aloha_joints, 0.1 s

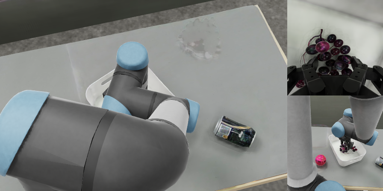R joints -226 -80 134 -144 -90 -158, 381 -195 37, 1 0 -100, 92 39 1, 68. Camera -56 24 1050, 40 -23 -89, -50 -87 0
[-3.936, -1.395, 2.338, -2.519, -1.569, -2.761, 0.80]

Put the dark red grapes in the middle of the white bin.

[-3.937, -1.380, 2.341, -2.532, -1.569, -2.759, 0.33]
